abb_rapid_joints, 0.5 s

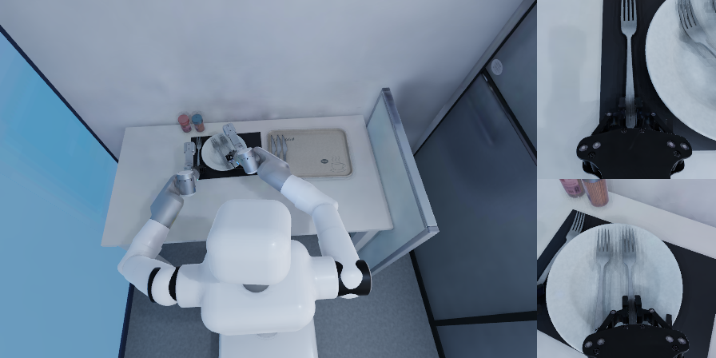R joints 59 -2 -67 -56 70 40 -30, 612 120 57, 62 34 -71, 48 -88 0, 9. L joints -27 39 35 -92 -72 41 41, 563 280 22, 70 5 -71, 6 -100 0, 12. Camera -121 -30 1165, 47 -1 -88, -3 -100 -1
T_ROB_R: MoveAbsJ [59.1,-1.9,-66.9,-55.7,70.4,39.7,-29.6], vmax, fine, tool0;
T_ROB_R: g_MoveTo 8.7;
T_ROB_L: MoveAbsJ [-26.6,39.1,34.5,-92.5,-71.6,41.2,40.8], vmax, fine, tool0;
T_ROB_L: g_MoveTo 11.9;

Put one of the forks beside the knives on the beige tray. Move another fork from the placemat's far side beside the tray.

T_ROB_R: MoveAbsJ [52.2,9.0,-59.7,-73.6,75.0,40.7,-45.4], vmax, fine, tool0;
T_ROB_R: g_MoveTo 0.0;
T_ROB_L: MoveAbsJ [-30.4,34.4,31.5,-98.9,-78.8,48.9,54.1], vmax, fine, tool0;
T_ROB_L: g_MoveTo 0.0;
